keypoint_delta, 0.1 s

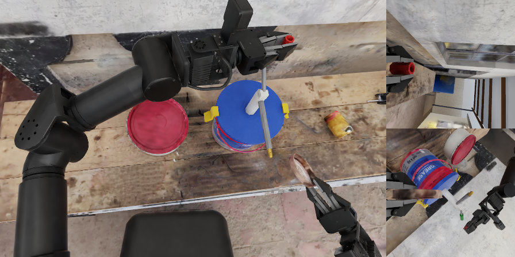R 370 656 71, -51 2 86, 59 -72 37, 17. L 236 437 360, 95 4 30, 30 -11 -95, 21. Camera 865, 5 94 33, 100 -5 0

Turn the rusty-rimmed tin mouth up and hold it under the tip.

R480478506506489504478501487 L508498530495510519501501496
